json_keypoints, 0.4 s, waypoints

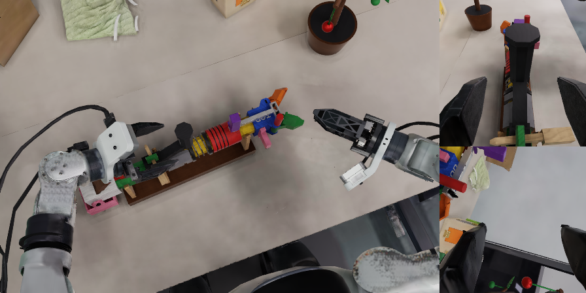R 274 -178 213, 71 70 -9, -16 29 94, 64. L 320 72 175, 7 -93 -35, -100 -8 1, 60. Camera 66 65 940, 28 -10 -96, -33 -94 0
{"right": {"points": [188.8, -261.4, 224.6, 281.0, -190.0, 173.9, 267.1, -165.3, 252.7]}, "left": {"points": [312.1, 183.8, 217.1, 280.6, 68.5, 175.6, 360.1, 74.7, 174.8]}}

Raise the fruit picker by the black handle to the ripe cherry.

{"right": {"points": [188.9, -261.3, 224.8, 280.9, -189.7, 174.1, 267.1, -165.0, 252.9]}, "left": {"points": [316.5, 150.3, 207.7, 285.3, 35.1, 166.0, 364.6, 41.1, 166.1]}}
